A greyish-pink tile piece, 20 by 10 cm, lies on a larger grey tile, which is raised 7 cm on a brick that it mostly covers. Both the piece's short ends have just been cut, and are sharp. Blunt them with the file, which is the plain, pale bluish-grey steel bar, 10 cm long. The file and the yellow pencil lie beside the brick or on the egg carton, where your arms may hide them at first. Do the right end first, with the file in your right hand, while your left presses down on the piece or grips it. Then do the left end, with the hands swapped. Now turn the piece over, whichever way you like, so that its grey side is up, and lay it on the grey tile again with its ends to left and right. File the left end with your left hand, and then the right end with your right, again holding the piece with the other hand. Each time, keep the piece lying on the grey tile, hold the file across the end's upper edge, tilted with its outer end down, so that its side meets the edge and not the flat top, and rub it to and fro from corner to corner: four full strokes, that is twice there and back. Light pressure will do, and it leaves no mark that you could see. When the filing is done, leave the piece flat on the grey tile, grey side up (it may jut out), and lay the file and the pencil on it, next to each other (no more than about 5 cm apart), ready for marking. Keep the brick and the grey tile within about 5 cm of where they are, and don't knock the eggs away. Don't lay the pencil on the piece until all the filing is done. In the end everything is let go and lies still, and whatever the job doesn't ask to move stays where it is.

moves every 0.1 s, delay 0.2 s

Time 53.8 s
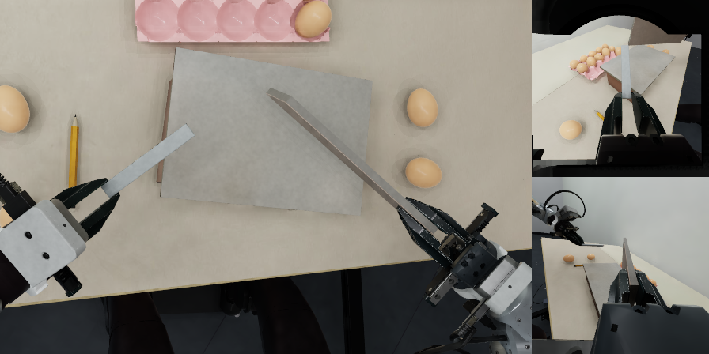C573 R574627245423504564558463572008e613643172 L506644249576538553557500418014e470604183

R488516489535492475492
R488520489534492475492
R489523489534493475492
R490523490534492476492
R491525491534492477492
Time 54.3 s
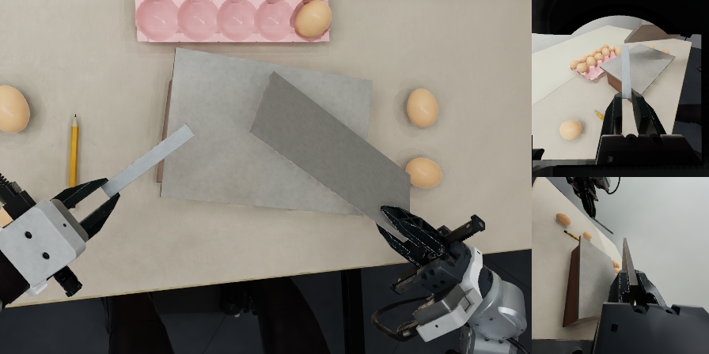C573 R571634242420501561532416543008e609646173 L506644249576538553557500418014e470604183

R493523493526490483492
R494523493519488488492
R497520494511486492492
R498518494508485496492
R499518495506485497492
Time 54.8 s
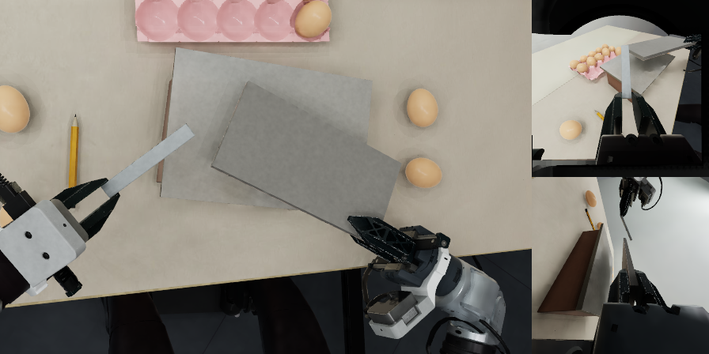C573 R567643240412500548506401510008e606647180 L506644249576538553557500418014e470604183

R498520496505485496492
R497521496504488495492
R496519497503490496492
R498514501503495497492
R499511503503498498492e510490506
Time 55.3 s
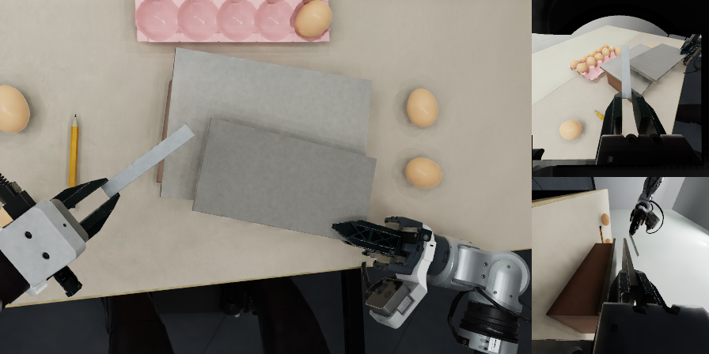C573 R566651237404500528502400504008e610642188 L506644249576538553557500418014e470604183

R498506503e508492503
R498502504
R497501504
R499499504
R499499504
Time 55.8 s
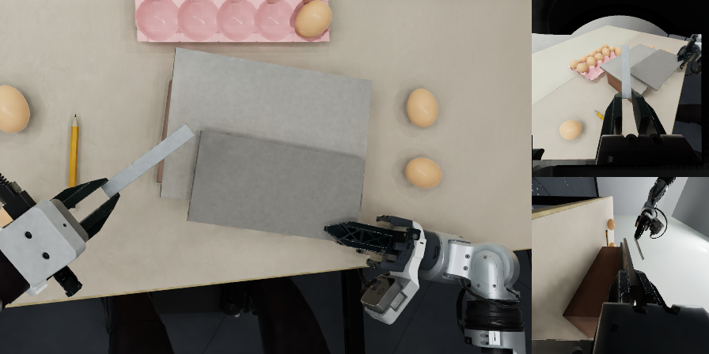C573 R566654237403500526501400502008e613640190 L506644249576538553557500418014e470604183

R499499504
R499499504
R500499504
R500499503
R500499502
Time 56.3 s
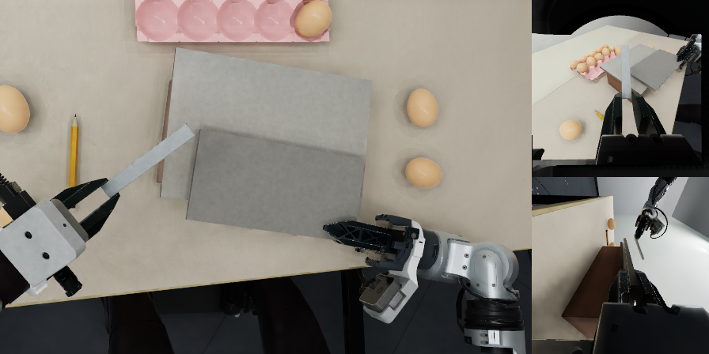C573 R566654237403500526500400502008e613640190 L506644249576538553557500418014e470604183

hold
hold
R501500501501500500524
R500500501500500500524
R500501500500500500517
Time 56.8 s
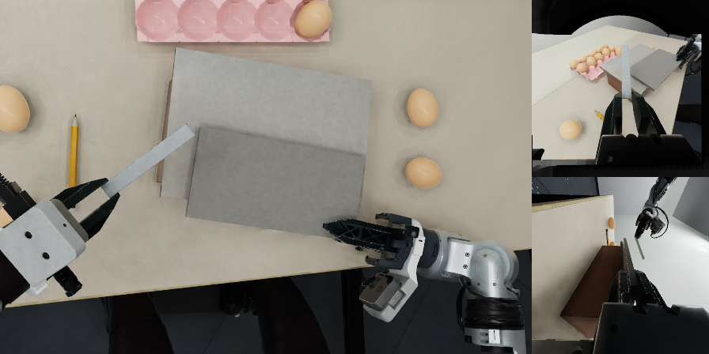C573 R566654238404500527500400501013e613640190 L506644249576538553557500418014e470604183

R500503498
R500502498
R500502498
hold
R506500498499502500500
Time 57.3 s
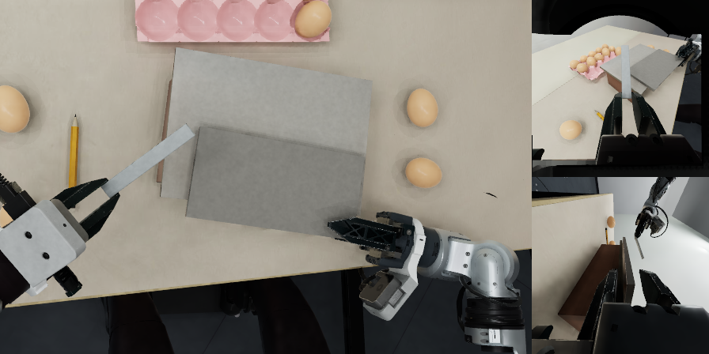C573 R566654238404500527500400501030e613640190 L506644249576538553557500418014e470604183

R512500497499505500500
R523499496499510501500
R530496496499513501500e517493476
R530492498496514502500e517491476
R526488499493514504500
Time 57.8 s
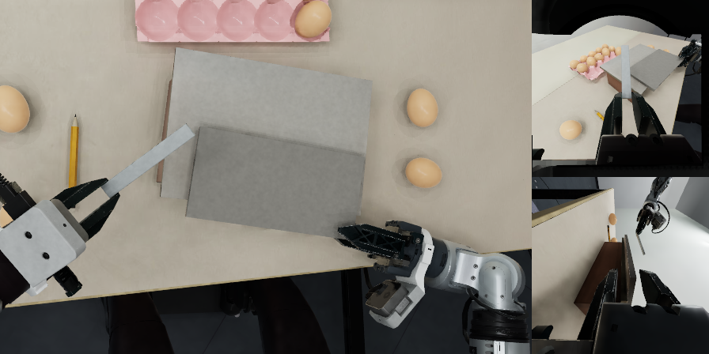C573 R573656236407502536500400504030e615639184 L506644249576538553557500418014e470604183

R514479502483513509500
R509470505476513510500
R503465508473512513500
R499471508471512513500
R494483510472511512494
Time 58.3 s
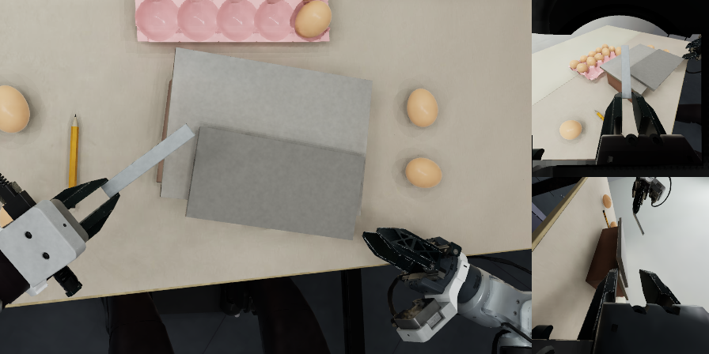C573 R580649236416509553508405529030e621635175 L506644249576538553557500418014e470604183

R492493511474510509494
R492500511476509506493
R493503510477509504500
R493504510477509503494
R493504511477509502500
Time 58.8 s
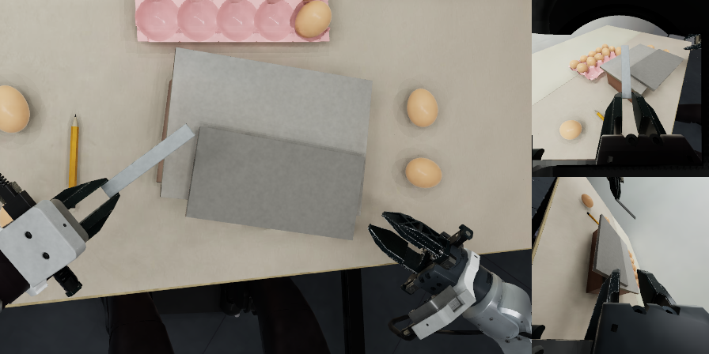C573 R578645240422521559525424559022e627626173 L506644249576538553557500418014e470604183

R493504511477508502494
R493505510477508502500
R494506509477509503494
R494506508476509502495
R494506508476508502495 L503502499500503500490
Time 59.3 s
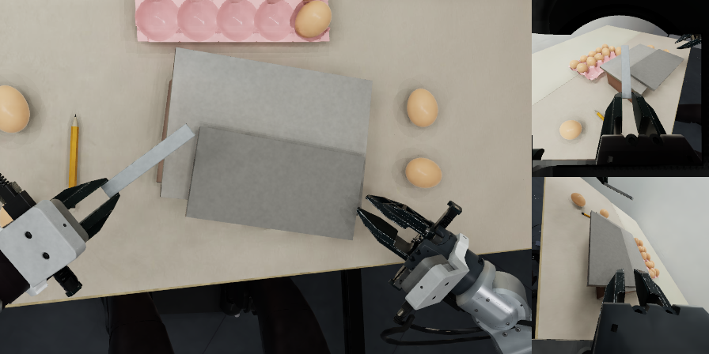C573 R574647245428537559536448577013e628623178 L506644249576538553557500418014e470605183

R494507508476508501500 L506504497500506500490
R495508508476509501500 L512507495499513500490
R495507508476509502500 L516509493499517499490
R495507508477509502492 L518511492499519499490
R496507509477509502492 L517511492499519500490
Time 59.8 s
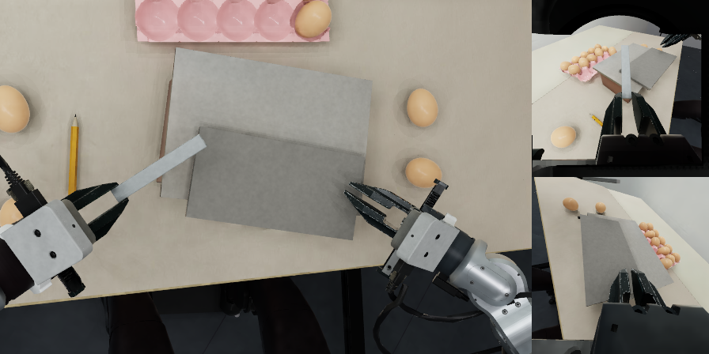C573 R570649249432553551546477586007e626622187 L510646248583537542546498411014e470608185

R498510507480508501500 L517511492499520500490
R500512506484506500500 L516512491499520500490
R502515504491504500500 L516513491498520500490
R503516504497503500500 L516513490498520500490
R503513503 L515512491498518500490
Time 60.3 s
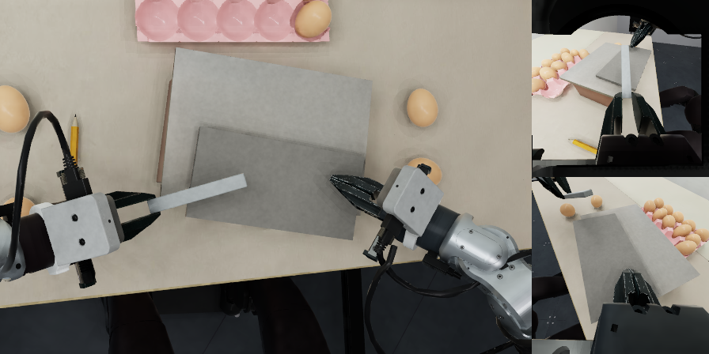C573 R568653251435564541554501584000e622623195 L518650245592536514517496401014e473617192

R504511504 L512512492498516500490
R505511502 L508509495499510500490
R506510501498502497500 L504506497500505500490
R506510499497502497500 L501503498
R506509499497502497500 L502501498
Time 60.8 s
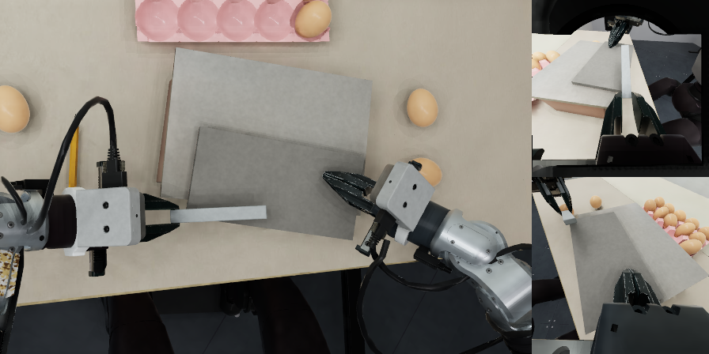C573 R567655252433561542554500584000e622625195 L523654242594535496498495400014e476622198

R506509499497502497500 L502501499
R506510499497502497500 L503501499
R506510499497502497500 L503501499
R506510500497502497500 L502500499
R506510499497502497500
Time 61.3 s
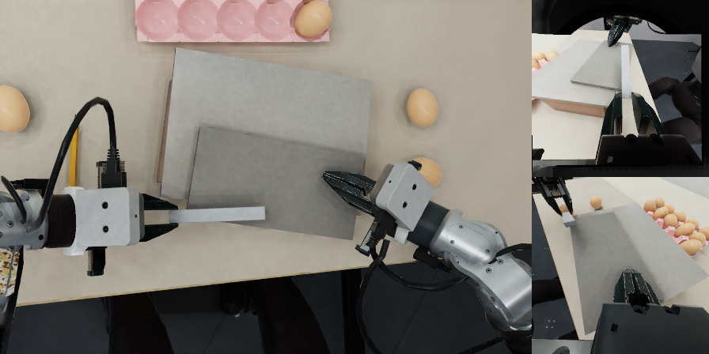C573 R567655252433561542554500584000e622625195 L523655242594535495497494400014e476623198

R506509499497502497500
R506509499497502497500
R506510499497502497500
R506510499497502497500
R507510499497502497500
R507510499497502497500
R506509499497502497500 L502503500
R506510499497502497500 L504506501
R507510499497502497500 L502508502
R507510499497502497500 L499509504
R506510499497502497500 L498507506
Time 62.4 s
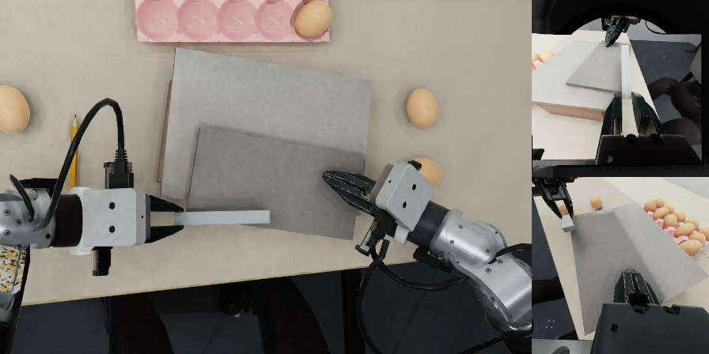C573 R567655252433561542554500584000e622625195 L525656242594534493495495400014e477623199

R506510499497502497500 L499507509498497502490
R506509499497502497500 L499507512497495502490
R506510499497502497500 L500507514497494502490
R507510499497502497500 L500506515497493502490
R507510499497502497500 L500507516496493502490
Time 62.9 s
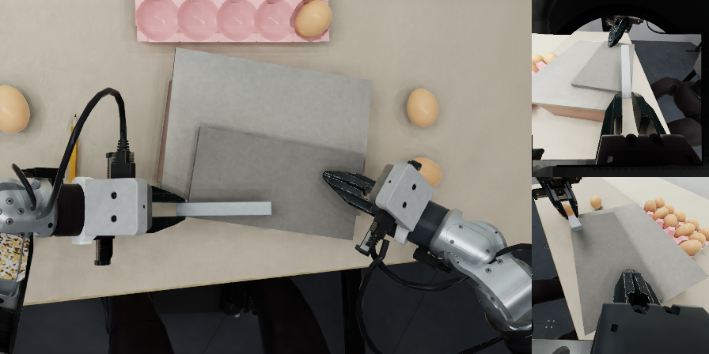C573 R566655252433561542553500585000e622625195 L526656245594534494496495400014e479624201

R507510499497502497500 L501507516496493502490
R507510499497502497500 L500507516497493502490
R506509499497502497500 L500507515497494502490
R506510499497502497500 L500507516497494501490
R507510499497502497500 L500507516496494502490
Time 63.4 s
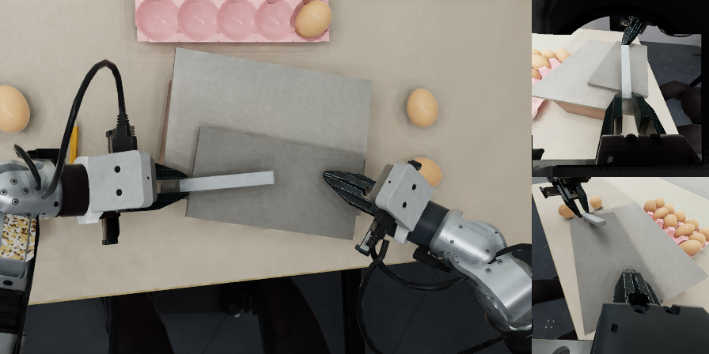C573 R566655252433561542553500585000e622625195 L526656252594534500503493400014e482625205

R507510499497502497500 L500507515496493502490
R506510499497502497500 L501507515496494502490
R506509499497502497500 L501507515497494502490
R506510499496502497500 L500507515497494502490
R507510499496502497500 L500507514497494502490
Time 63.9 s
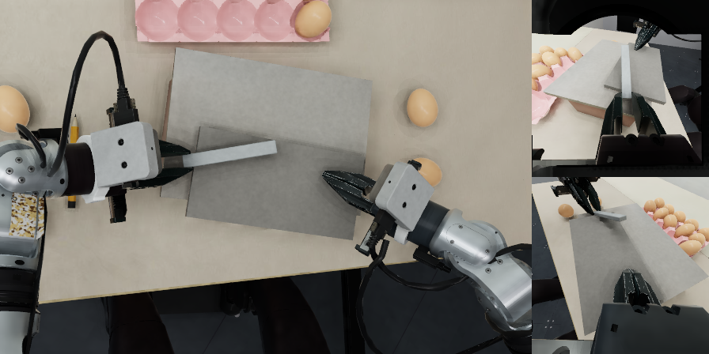C573 R566655252433561542553500585000e622625195 L527656258594535505509490401014e486625209

R506510499496502497500 L500507515496494502490
R506509499497502497500 L501507515496494502490
R506509499497502497500 L500507513497495502490
R506509499497502497500 L500507510498496502490
R507510499497502497500 L499509498498498502490
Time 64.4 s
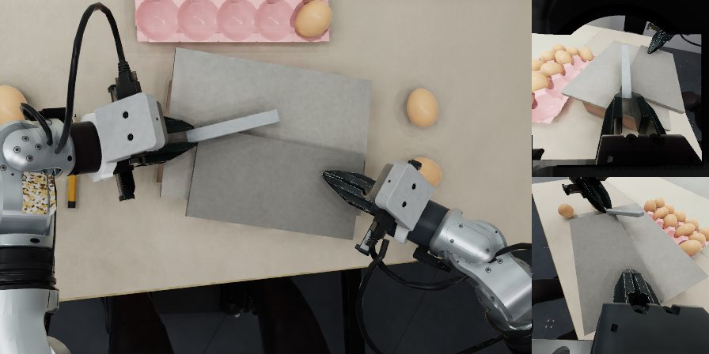C573 R566655252433561542553500585000e621625195 L528656264593535511516488402014e489625211

R507510499497502497500 L499512487
R506510499497502497500 L500511481499502501490
R506510499497502497500 L500511477498505501490
R506509499497502497500 L501510477497506501490
R506510499497502497500 L501510476497507501490
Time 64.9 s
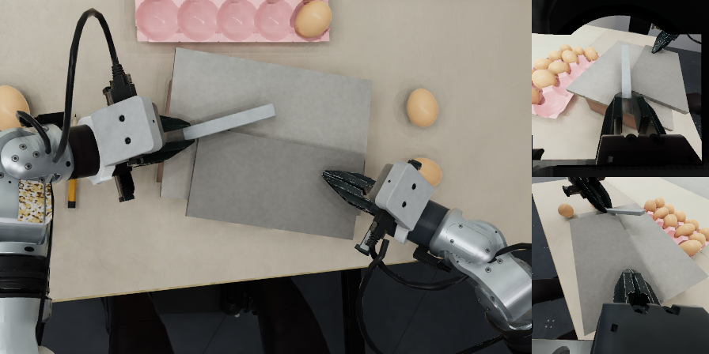C573 R566655252433561542553500585000e621625195 L527656263593535515519491402014e487626209

R507510499497502497500 L501510476497507501490
R507510499497502497500 L500510476497507501490
R506510499497502497500 L500511476497507501490
R506509499497502497500 L500510476497507501490
R507510499496502497500 L499511475497507501490
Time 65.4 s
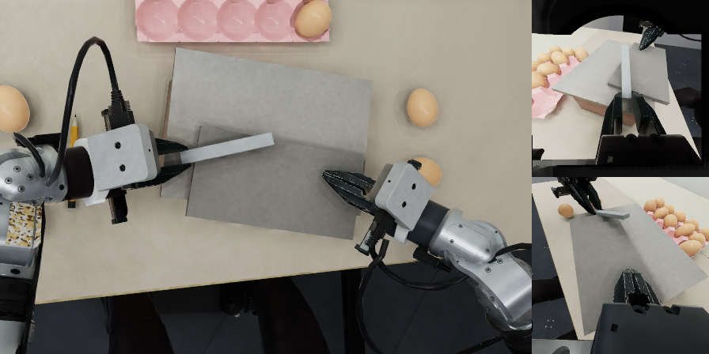C573 R566655252433561542553500585000e621625195 L526656256593534510513493401014e482625205

R507510499496502497500 L499511475497507501490
R506509499497502497500 L499511475497507501490
R506509498497502497500 L499510475497508502490
R506509499497502497500 L499510475497508502490
R507510499497503497500 L499511475497507502490
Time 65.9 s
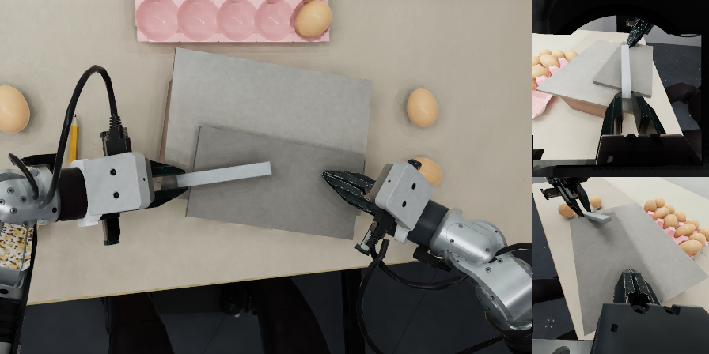C573 R566655252433561542553500585000e621625195 L525656250594534505506496400014e479625202

R507510499497502497500 L499511475497507501490
R507510499497502497500 L499511475497507501490
R507510499496502497500 L499511476496507502490
R507509499497502497500 L499511478496506502490
R506509498497502497500 L499508492495504502490
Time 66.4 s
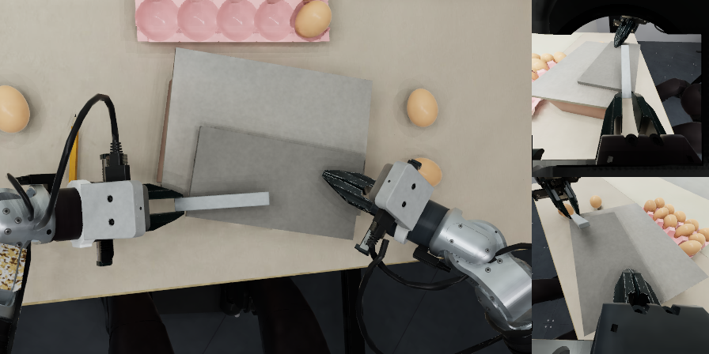C573 R566655252433561542553500585000e621625195 L525656244594533500500499400014e478624199

R506509498497502497500 L500506506495502502490
R507510499496502497500 L500506513494499502490
R507510499496502498500 L500507515496495502490
R507510498496502498500 L499507514496494502490
R507509498497502497500 L500507515497493502490
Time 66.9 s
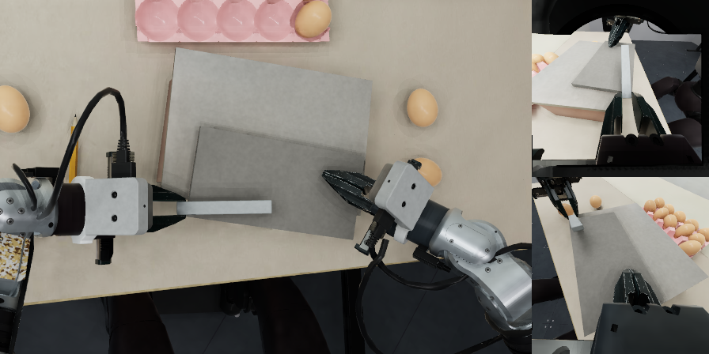C573 R566655252433561542553500585000e621625195 L526656245594534494496495400014e479625201

R506509498497502497500 L500506516496493502490
R507510498497503497500 L500506515496493502490
R507510498497503497500 L500507515497494501490
R507510498496502497500 L501507515497494501490
R507510498496502497500 L500506516497494502490
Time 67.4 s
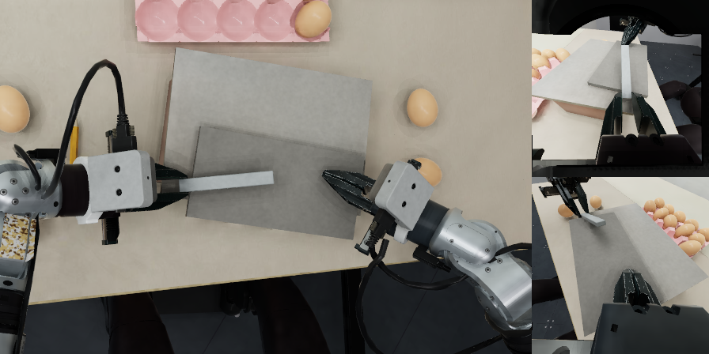C573 R566655252433561543554499584000e621625195 L526656251594534500503492400014e482625205

R507510498496502497500 L500506515497494502490
R506509498496502497500 L500507515497494502490
R507510499496502497500 L501507514497494502490
R506509498496502497500 L501507515497494502490
R506509498497502498500 L501507513497494502490
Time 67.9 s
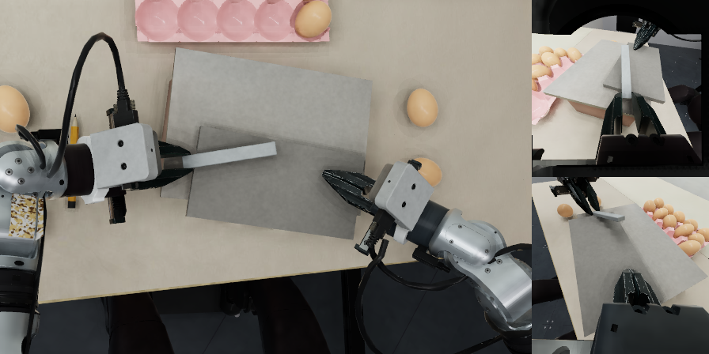C573 R566655252433561543554499584000e621625195 L527656258594535505509491401014e485626208

R506509498497502498500 L500507510497495502490
R506509498497502498500 L499507508497496502490
R506509498496502497500 L500506508497496501490
R506509498497502497500 L500506509497496501490
R506509498496502497500 L500506507498497502490
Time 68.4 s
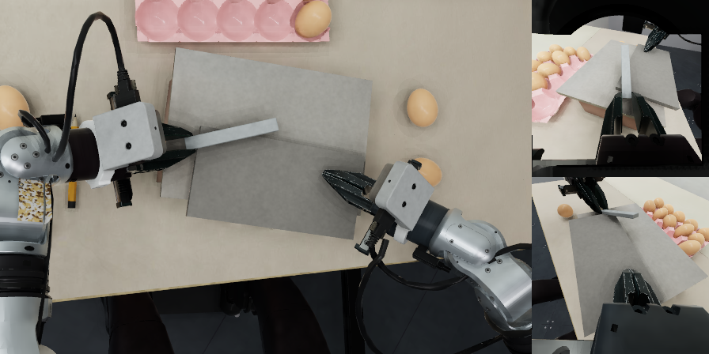C573 R567655252433561543554500584000e621625195 L528656262593535509514489402014e488625211

R506509498497502498500 L501506506498497502490
R506509498497502498500 L502507505498497502490
R506509498497501498500 L502507504498497502490
R506509498496502497500 L501506502498498502490
R506509498497502497500 L501506500
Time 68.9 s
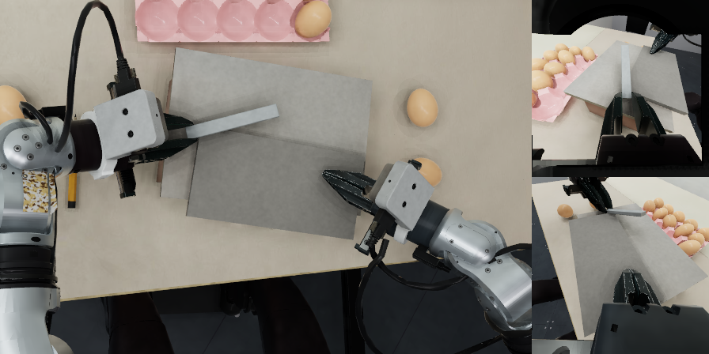C573 R567655252433561543554500584000e621625195 L528656265593535512517488402014e490625212

R506509498497502497500 L501506500
R506509498497502497500 L501507500
R506509498497502497500 L501507500
R506509498497502497500 L501506500
R506509498496502497500 L500506499
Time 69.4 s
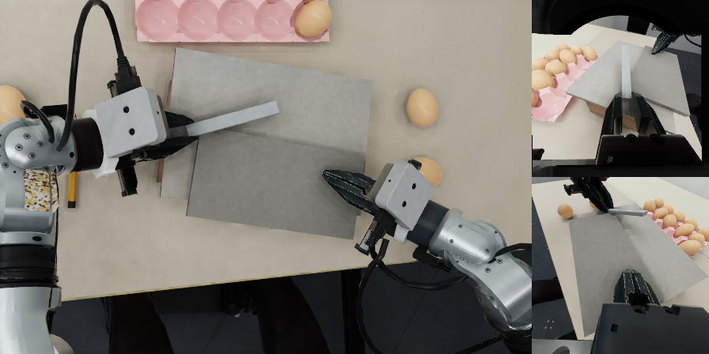C573 R567655252433561543554500584000e621625195 L528656265593536512518488402014e490625212

R506509498496501497500 L501506499
R506509498496501498500 L501506499
R506509498497501498500 L500506499
R506509498497502498500 L500506499
R506509498497502497500 L501506499
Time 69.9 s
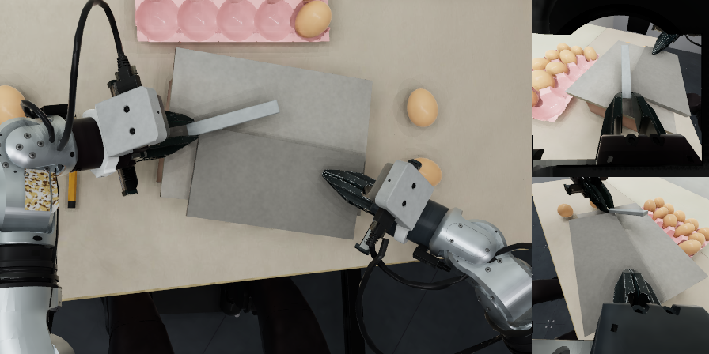C573 R567655252433561542554500584000e621625195 L528656265593536513518488402014e490625212

R506509498497502497500 L500506499
R506509498497502497500 L500506494499502501490
R506509498497502497500 L499505490499503501490
R506509498497502497500 L499505485500505501490
R506509498497502497500 L498505481499506500490
R506509498497502497500 L498505480499506500490
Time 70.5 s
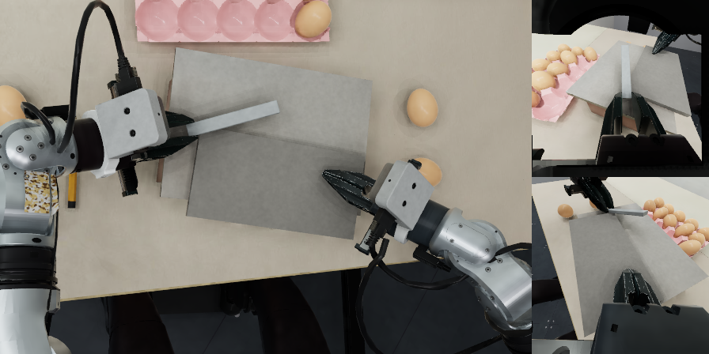C573 R567655252433561543554500584000e621625195 L528656264592536513518490402014e489625211

R506509498497502497500 L498505479499506500490
R506509498497502497500 L499505479499507500490
R506509498497502498500 L499505479498507500490
R506509498497502498500 L499505478498507500490
R506509498497502498500 L499505478499507500490
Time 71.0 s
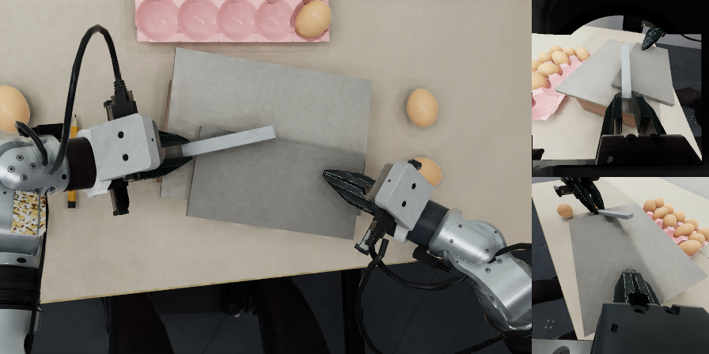C573 R567655252433561543554500584000e621625195 L527656258593535509512492401014e484625207

R506509498496501497500 L498505478499507500490
R506509498496501497500 L498505478499507500490
R506509498497501497500 L498505478498507501490
R506509498497502497500 L498505478498507501490
R506509498497502497500 L498505478498507500490
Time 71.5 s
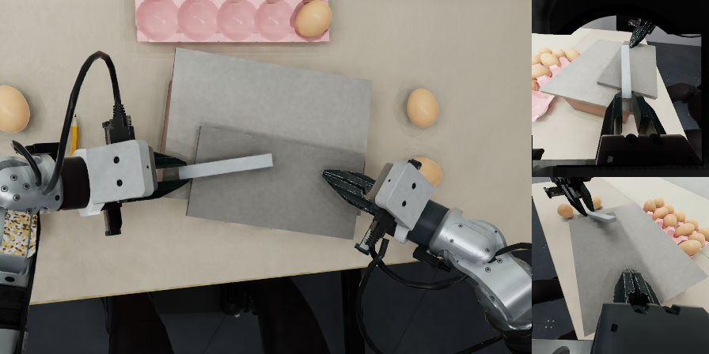C573 R567655252433561542554500584000e621625195 L526656252594535504506494400014e481625204

R506509498497502497500 L498505477499507500490
R506509498497502498500 L498505477499507500490
R506509498497502498500 L498505477499507501490
R506509498497502498500 L498505480498507501490
R506509498497502497500 L498505481498506501490
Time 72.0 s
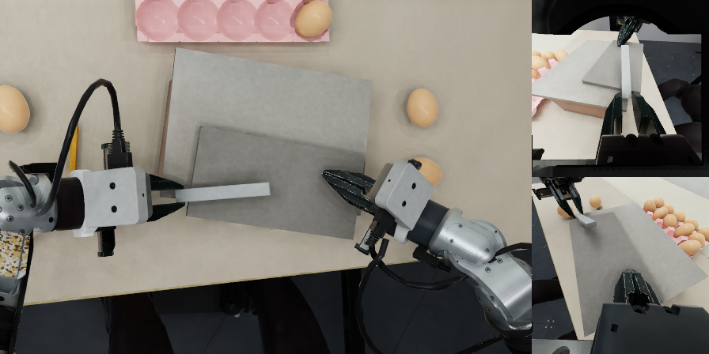C573 R567655252433561543554500584000e621625195 L525656246594534499500497400014e479624201

R506509498497502497500 L498502485497505501490
R506509498497502497500 L498499487497504501490
R508502498497501497514 L498496491497503500490
R509496498497501497513 L498493494
R510488498497499497518 L504490502500502503490
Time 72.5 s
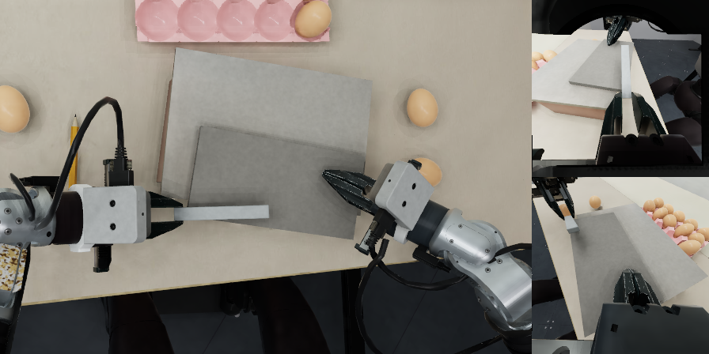C573 R566655252433561542553500585003e622624196 L525656242593535494495495400014e477623200

R509480500499496498510 L510487509502503506490
R501479501500488499513 L519489518504506511490
R495481502502482500509 L525496521504507514490
R497489504503487500505 L516500515502504511490
R499493503502488499509 L511501515502503511490
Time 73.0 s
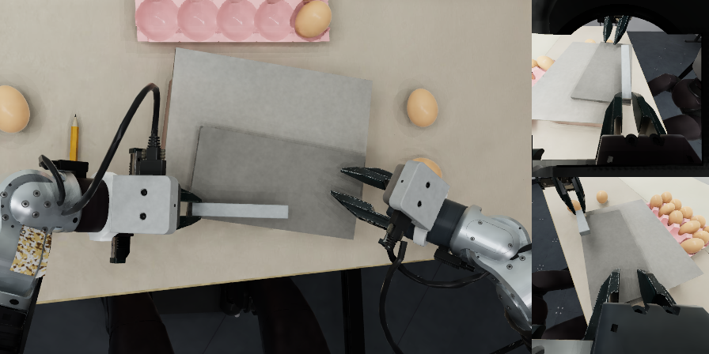C573 R568650250431566530543504590028e622620197 L532652246588545487487497401014e480620204

R498492503503487499509 L513499515502504510490
R497491504503487499505 L516497517503505510490
R498493503503491500500 L506499511502502507490
R498493504503493501500 L504499510502501506490
R498493504503494501500 L506498509502502505490
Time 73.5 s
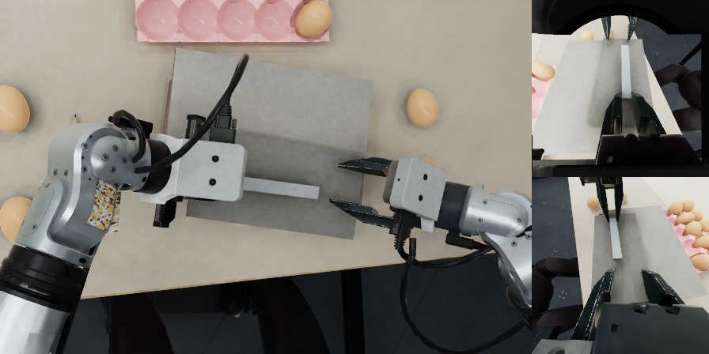C573 R567650250428567517527504596037e621618201 L539652252579559483481498402014e488618213

R498491505504495500500 L508497509502502505490
R498492504504496500500 L505498508502502504490
R498492504503496500500 L503497507501501503490
R498492505503498501500 L502499505
R498492505504499501500 L500501503
